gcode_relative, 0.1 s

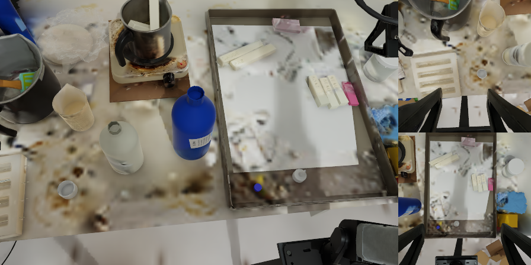R 273 -372 369, 46 -2 -89, -7 -100 -2, 98. L 243 287 244, 35 -5 -94, -11 -99 1, 58. Camera 6 -3 702, 42 -12 -90, -15 -99 6

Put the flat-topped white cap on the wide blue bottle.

T2 G91 G1 X-3.1 Y-4.9 Z-13.7 A0.0 B0.6 C-0.2 S57.6
